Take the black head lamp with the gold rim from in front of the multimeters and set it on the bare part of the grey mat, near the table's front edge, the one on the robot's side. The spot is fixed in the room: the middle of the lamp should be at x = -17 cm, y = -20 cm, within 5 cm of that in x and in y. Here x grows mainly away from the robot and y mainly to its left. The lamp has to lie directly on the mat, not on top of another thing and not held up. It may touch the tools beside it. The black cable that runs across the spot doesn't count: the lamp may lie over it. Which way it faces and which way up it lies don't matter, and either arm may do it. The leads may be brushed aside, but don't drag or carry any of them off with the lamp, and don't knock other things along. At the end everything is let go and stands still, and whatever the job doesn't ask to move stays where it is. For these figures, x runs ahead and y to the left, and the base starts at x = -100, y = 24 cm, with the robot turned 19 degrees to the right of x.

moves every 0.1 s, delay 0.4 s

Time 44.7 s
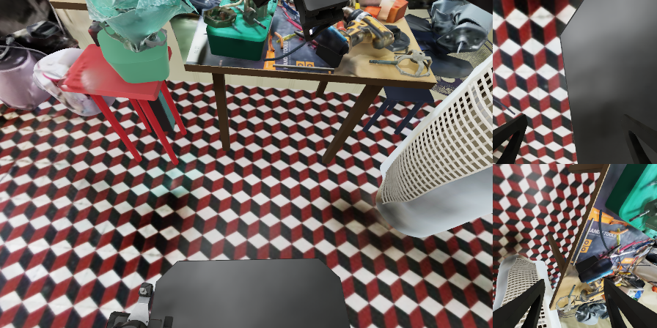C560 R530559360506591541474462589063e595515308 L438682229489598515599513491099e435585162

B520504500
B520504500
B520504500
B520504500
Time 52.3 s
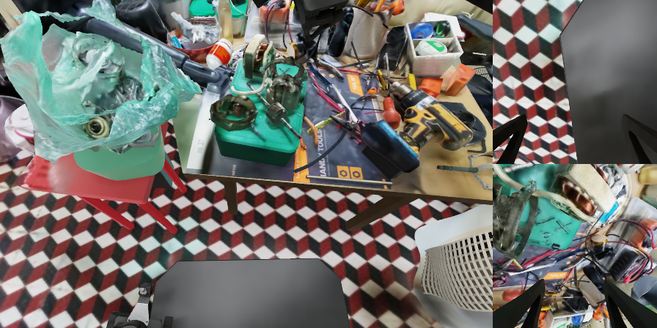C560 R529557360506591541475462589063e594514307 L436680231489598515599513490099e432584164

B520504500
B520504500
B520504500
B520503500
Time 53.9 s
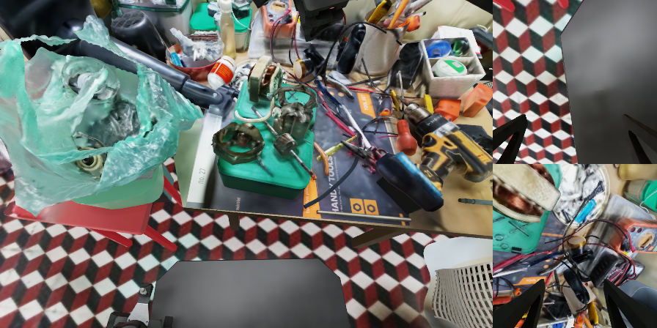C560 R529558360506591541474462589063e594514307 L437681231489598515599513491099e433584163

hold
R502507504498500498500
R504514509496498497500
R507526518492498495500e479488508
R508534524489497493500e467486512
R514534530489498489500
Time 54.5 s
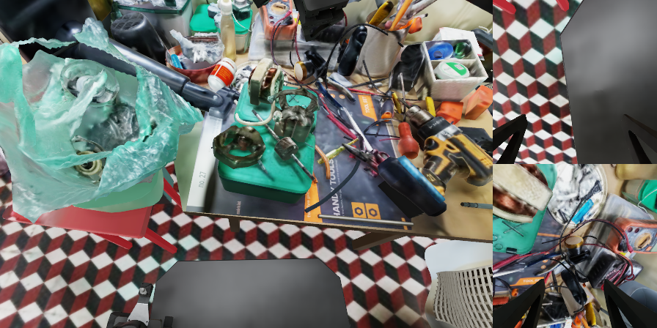C560 R527562364507591540475462589063e590518310 L433685235489598515599513490099e428588168

R513533531489499491500
R511531526491500492500
R509532519491502495500e453508510
R507529512492501497500e459505507
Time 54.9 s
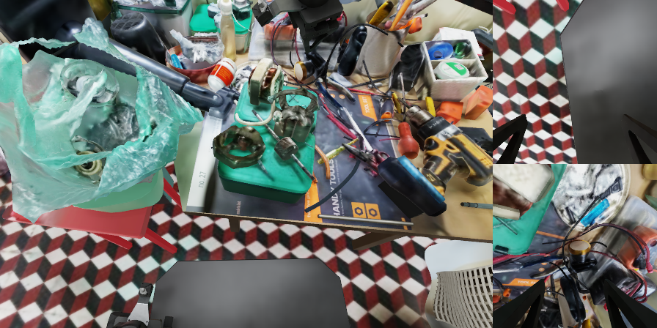C560 R529573370511595529465477591063e582516313 L433685235489598515599513490099e428588168

R507521509494501495500
R502511505497501498500
R497505500
R500504498
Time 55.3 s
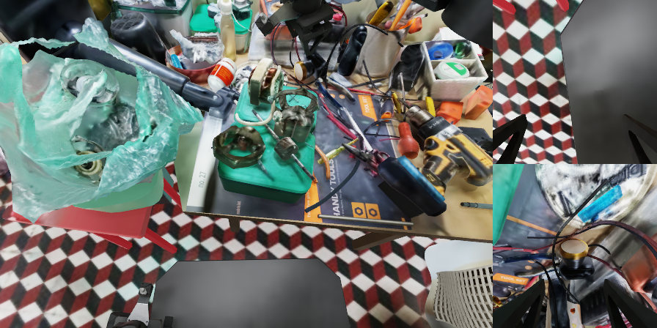C560 R533583380519596519460490591063e566516318 L433685235489598515599513490099e428588168

R500504498
R500504498
R499504498
R499504498
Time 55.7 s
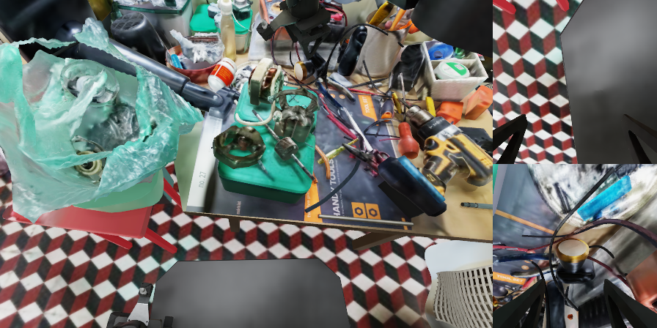C560 R534586382522596515460495591063e558516318 L433685235489598515599513490099e428588168

R499504498
R499504498
R499504498
R499504498
R499504498
R499504498
R501513500499501500500
R504523501499502500500
R508534501498503499500
R507541499498502499500
R505537499
R506532499e480512500
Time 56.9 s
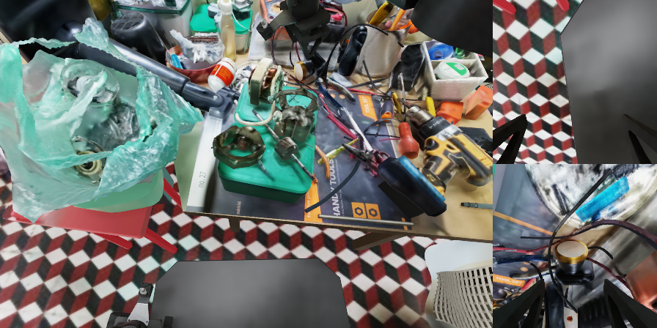C560 R534587382521597516461494592063e557517318 L433685235489598515599513490099e428588168

R505524499e481508500
R507517500499499495500
R503512499
R500510497
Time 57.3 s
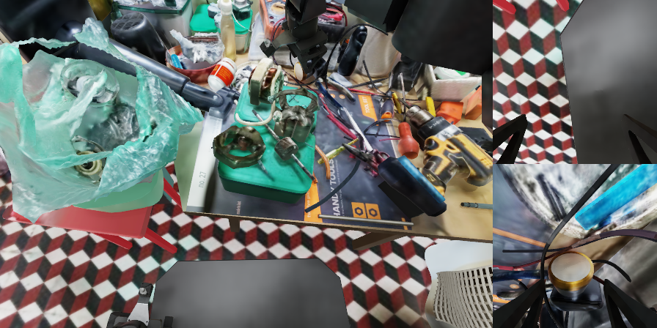C560 R537599384520597514464494593063e553522319 L433685235489598515599513490099e428588168

R500508496
R500507497
R498507496
R499507497
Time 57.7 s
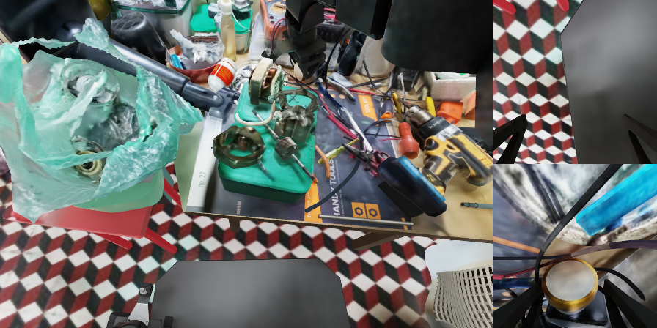C560 R539603385523596514463495593063e548523319 L433685235489598515599513490099e428588168

R498507496
R499507497e502506500
R498507496
R495509495498501503500
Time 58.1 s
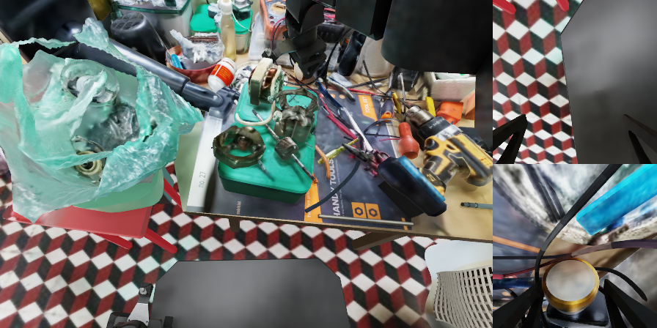C560 R539603385523596514463495593063e548523319 L433685235489598515599513490099e428588168

R498507496
R500507497
R500507497
R500507497
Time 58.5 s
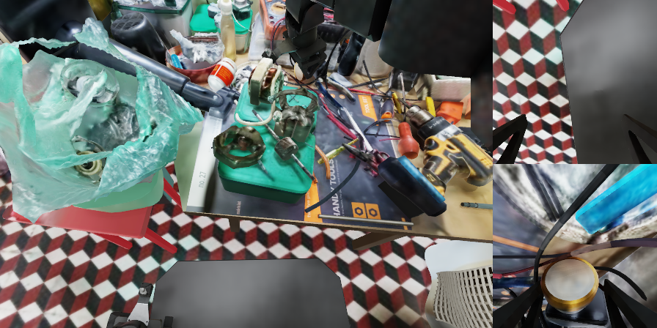C560 R539603385523596515463495593063e548524319 L433685235489598515599513490099e428588168

R499507496
R499507496
R498507496
R497507496
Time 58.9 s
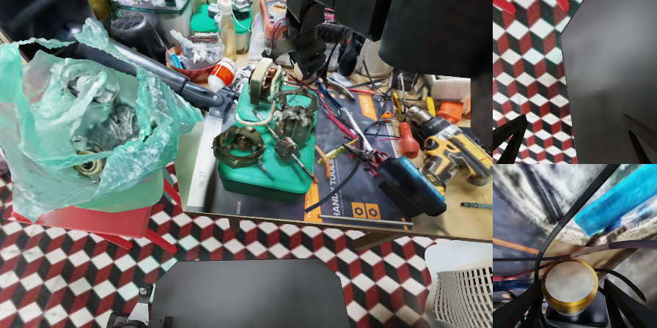C560 R539604385522597514464495593063e548524319 L433685235489598515599513490099e428588168

R498507496
R498507496
R498507496
R497510494
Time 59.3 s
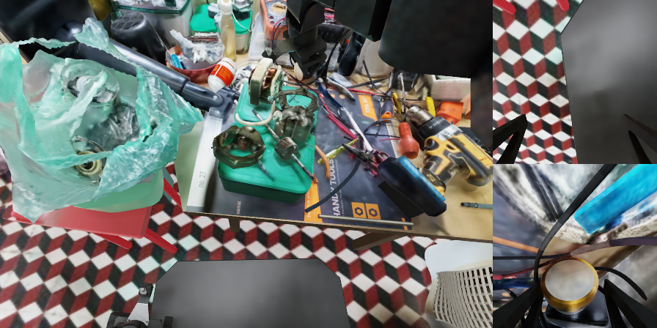C560 R539603385523596514464495593063e548524319 L433685235489598515599513490099e428588168

R496512493
R494512492
R496510493
R497508495499498501460
R498508495499499500460
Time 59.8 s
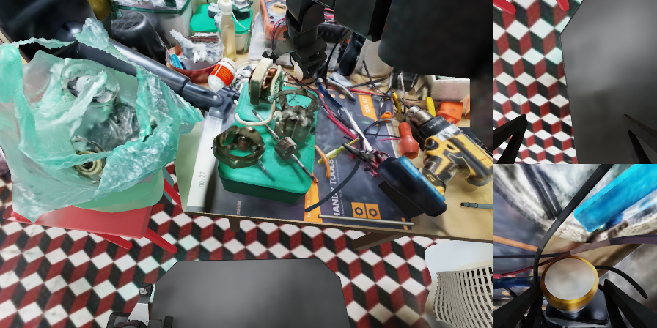C560 R539604385524596515464495593063e548524319 L433685235489598515599513490099e428588168

R498508494498499501460
R497508495498499501460
R497508495498499501460
R497508495
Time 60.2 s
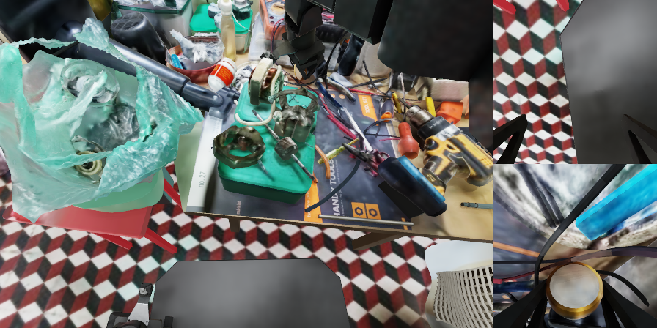C560 R539604385524596515464494593053e549524319 L433685235489598515599513490099e428588168

R497508495
R497508495
R497508495
R497508495
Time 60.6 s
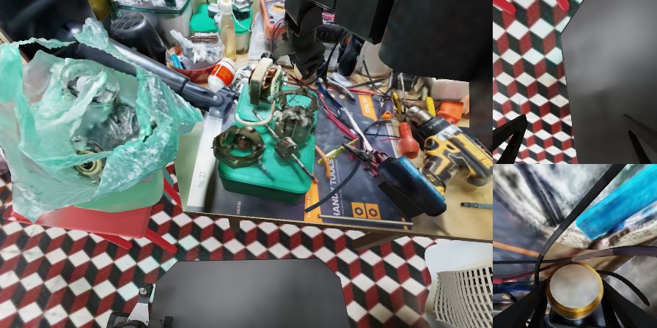C560 R539604385524596515464494593053e549524319 L433685235489598515599513490099e428588168

R497508495
R496508495
R497508495
R498508495
R498508495
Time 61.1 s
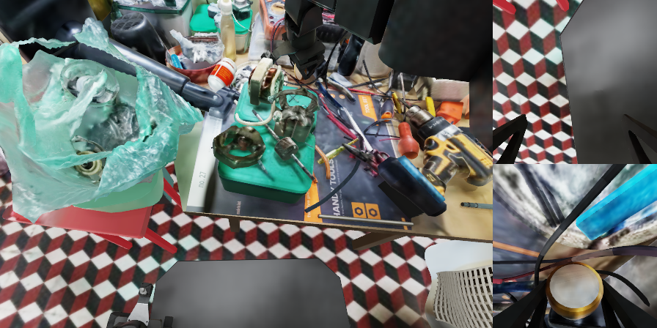C560 R539604385524596515464494593053e549524319 L433685235489598515599513490099e428588168

R497508495
R497508495
R497508495
R497502496
R497495498
R494486499
R494476503
R487463505
R481451507504500499490
R482442504505500500490
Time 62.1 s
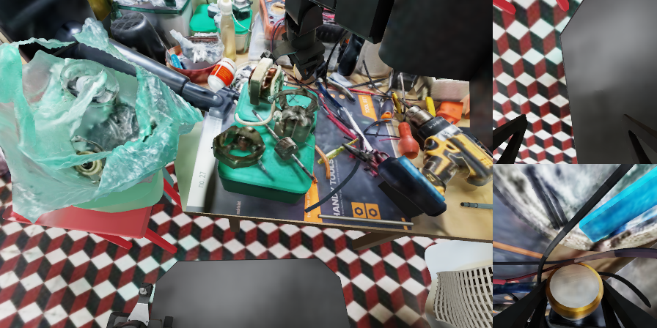C560 R538604383522597513464496593053e549524319 L433685235489598515599513490099e428588168

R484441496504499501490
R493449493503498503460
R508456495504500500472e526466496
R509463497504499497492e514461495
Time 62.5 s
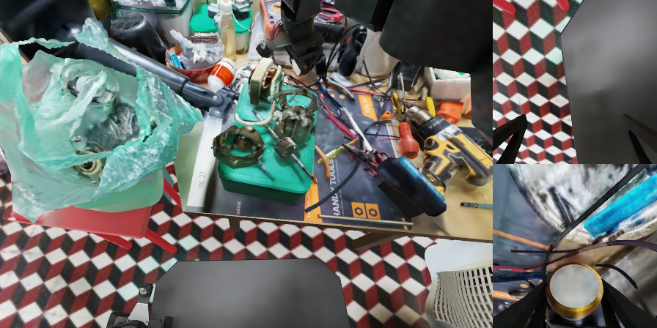C560 R534596381525596510466499594051e550521319 L433685235489598515599513490099e428588168

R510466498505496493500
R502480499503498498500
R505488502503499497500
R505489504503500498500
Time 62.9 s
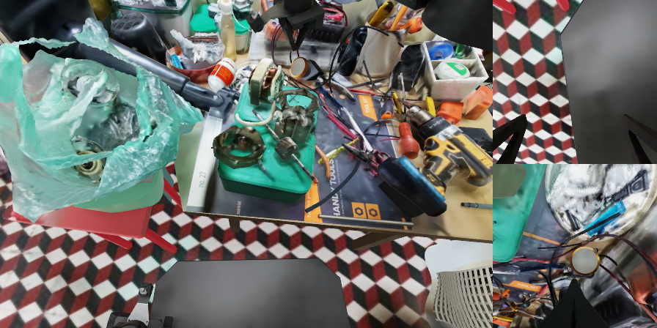C560 R529581376519598509467498594000e560515318 L433685235489598515599513490099e428588168

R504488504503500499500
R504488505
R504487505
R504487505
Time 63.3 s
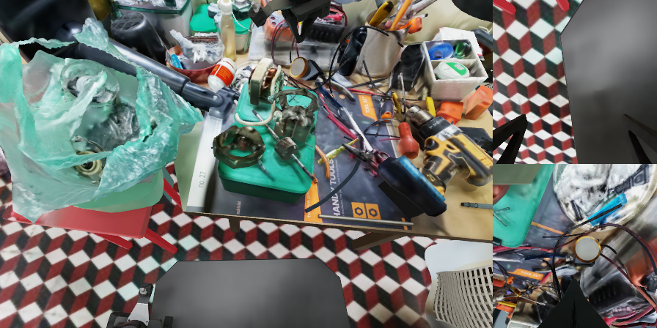C560 R530577374522597511465497594000e561509317 L433685235489598515599513490099e428588168

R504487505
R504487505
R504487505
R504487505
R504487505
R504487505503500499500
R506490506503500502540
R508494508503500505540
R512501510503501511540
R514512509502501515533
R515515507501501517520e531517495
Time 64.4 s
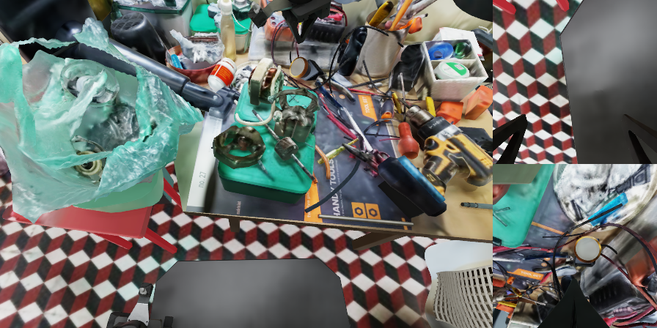C560 R530577375521597511465497594005e563510317 L433685235489598515599513490099e428588168

R512511508502501517508e527510494
R512504509503501512500
R509506506502501511500
R508506506502500507500
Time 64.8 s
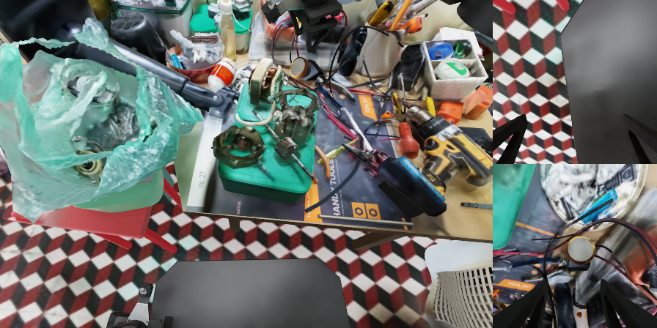C560 R534581378504599514466489593059e571515316 L433685235489598515599513490099e428588168

R507502505502500506500
R504497504502500503500
R505496502e502492499
R503495502e500491500
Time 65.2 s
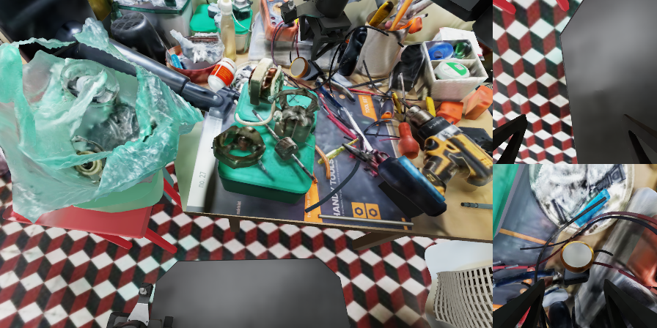C560 R538586380486598515470481594063e579520315 L433685235489598515599513490099e428588168

R505493503502499497500
R504487506503500498500
R504486507503500498500
R503486506503500499500
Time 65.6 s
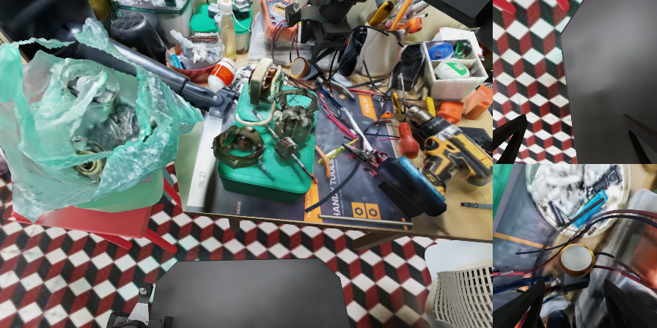C560 R538589381480597515472480594063e580521314 L433685235489598515599513490099e428588168

R503486507504500499500
R503486507503500499500
R503486506503500499500
R504486507503500498500
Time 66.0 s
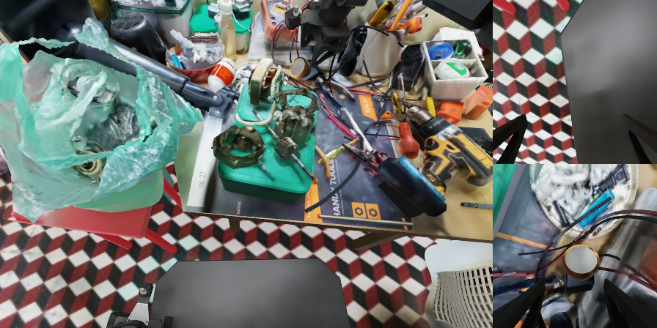C560 R538590380481597514472481594063e580521314 L433685235489598515599513490099e428588168

R504486507503500498500
R503486507503500499500
R503486507503500499500
R504486507503500498500
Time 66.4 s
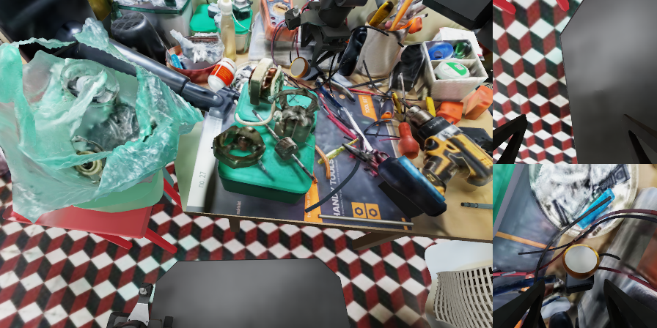C560 R538590380481597514471481594063e580521314 L433685235489598515599513490099e428588168

R504486507503501498500
R504486508504501498500
R502486507503500499500
R503487506503500499500
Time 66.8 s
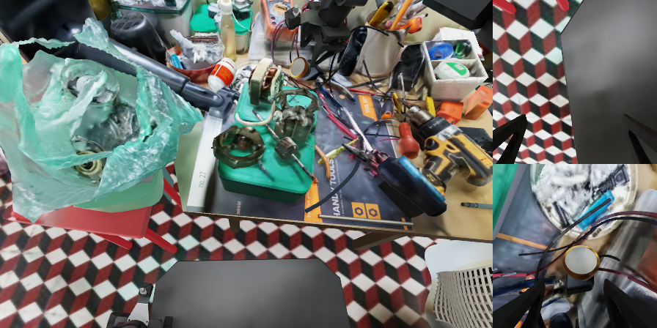C560 R538590380480597514471481594063e580521314 L433685235489598515599513490099e428588168

R503486507503500499500
R503486507503500499500
R503486507503500499500
R504486507503500499500
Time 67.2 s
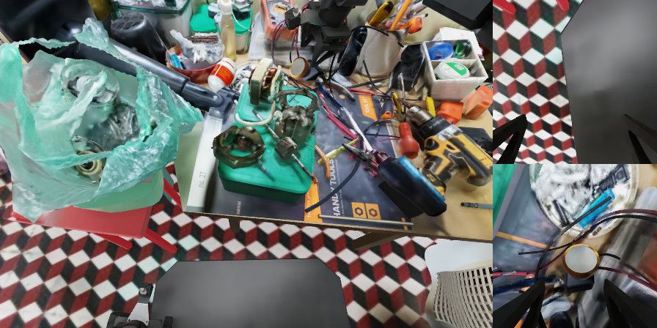C560 R538590380481597514472481594063e580520314 L433685235489598515599513490099e428588168

R505486508504500498500
R504486508504501498500
R503493510504500498500
R500500512504500499500
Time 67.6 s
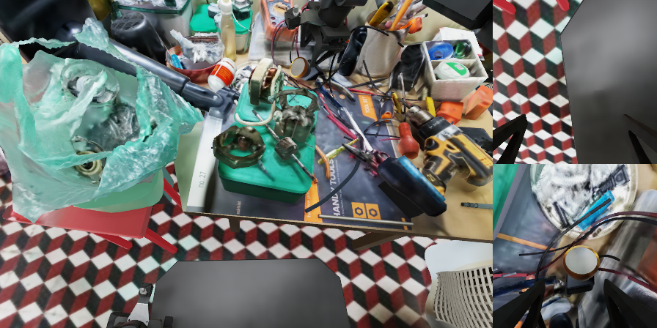C560 R538590380480597514471481594063e580520314 L433685235489598515599513490099e428588168

R502507512504501497500
R498511511503501498500
R499514508
R503511508502501498500
